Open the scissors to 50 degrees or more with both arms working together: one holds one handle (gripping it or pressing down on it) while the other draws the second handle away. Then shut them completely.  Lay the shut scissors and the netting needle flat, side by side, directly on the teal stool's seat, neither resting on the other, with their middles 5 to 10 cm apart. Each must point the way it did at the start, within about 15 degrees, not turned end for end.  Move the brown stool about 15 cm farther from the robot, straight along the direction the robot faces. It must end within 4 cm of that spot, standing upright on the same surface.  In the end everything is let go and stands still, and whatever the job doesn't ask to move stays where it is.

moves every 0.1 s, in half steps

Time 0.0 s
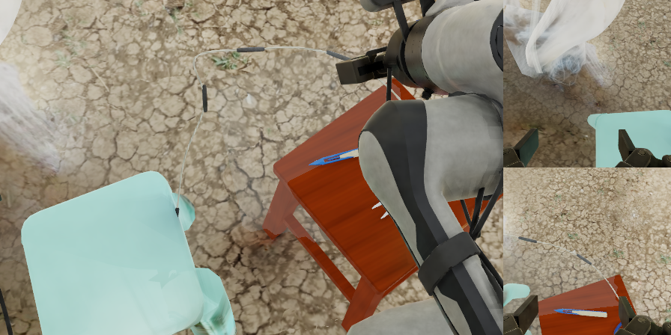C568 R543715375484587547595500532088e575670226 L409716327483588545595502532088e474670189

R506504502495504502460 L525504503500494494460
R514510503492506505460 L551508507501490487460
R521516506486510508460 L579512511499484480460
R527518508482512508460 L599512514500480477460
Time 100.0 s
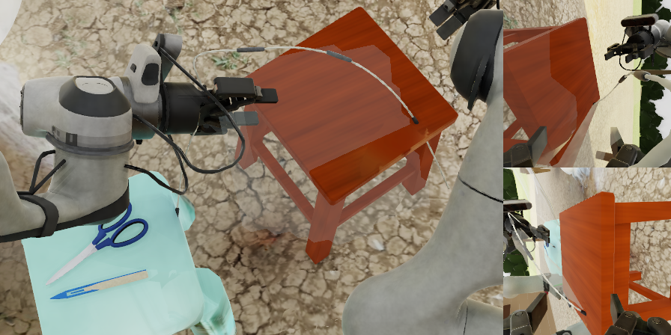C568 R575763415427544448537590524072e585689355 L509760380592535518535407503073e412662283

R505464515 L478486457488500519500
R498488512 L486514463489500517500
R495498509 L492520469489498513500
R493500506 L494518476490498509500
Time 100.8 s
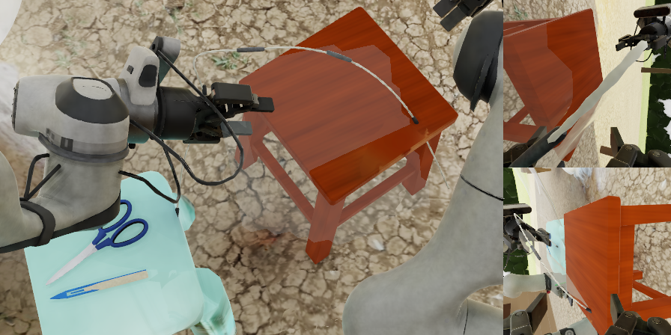C568 R576759417427544448537590525072e586690355 L506758375590542516541409507073e419655277

R499496504 L494502498
R497498503
R495498502
R495498502 L500498504
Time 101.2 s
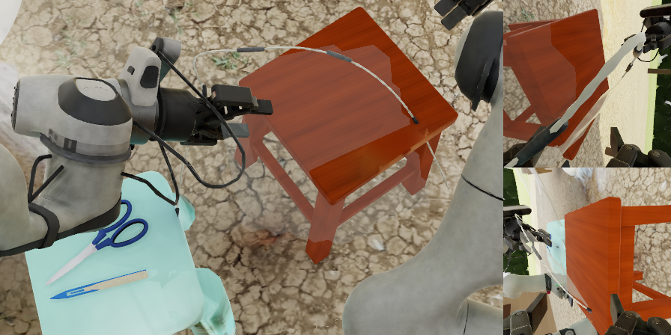C568 R576759417427544448537590525072e586690355 L506759375588545516544411508073e423653276

R496498500 L502496505
L502496505
L502496505
L502496505
L502496505
L502496505
L502496505
L502496505
L502496505
L502496505
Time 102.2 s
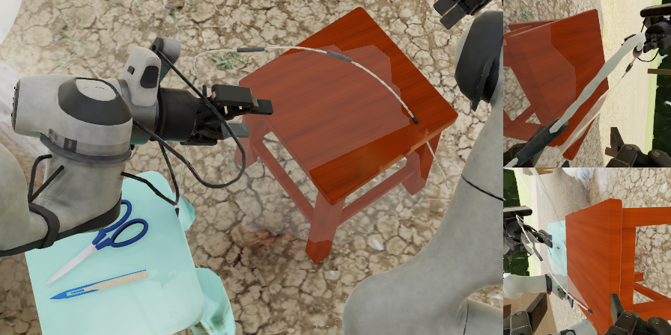C568 R575758417426544449536590525072e586690355 L506759375588545516544410508073e422653276

L502496505
L500498504
hold
hold
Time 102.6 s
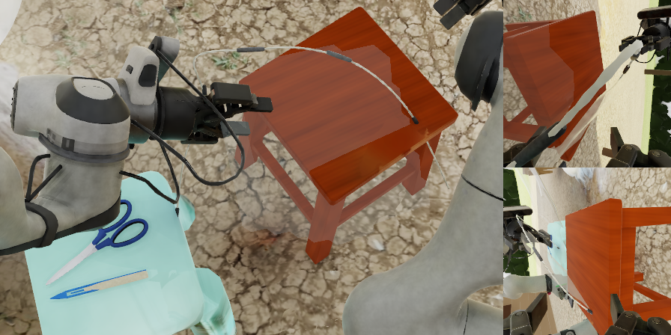C568 R575758417426544449536590525072e586690355 L506758375589543516542410508073e421653276

hold
hold
hold
hold
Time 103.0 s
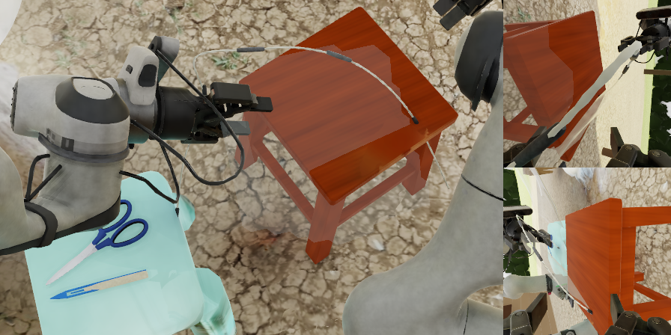C568 R575758417426544449536590524072e586690355 L506758375589543516542410508073e421653276

hold
hold
hold
hold
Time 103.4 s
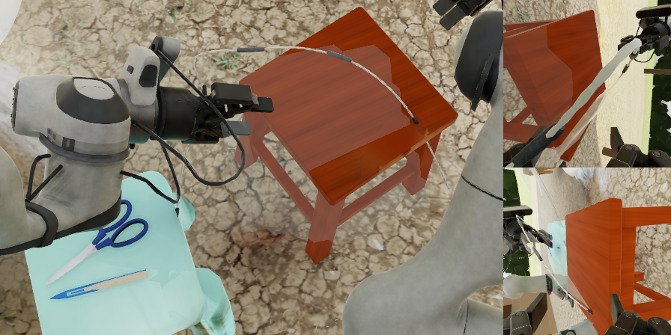C568 R575759417426544448536590524072e586690355 L506758375589543516542410507073e421653276

hold
hold
hold
hold
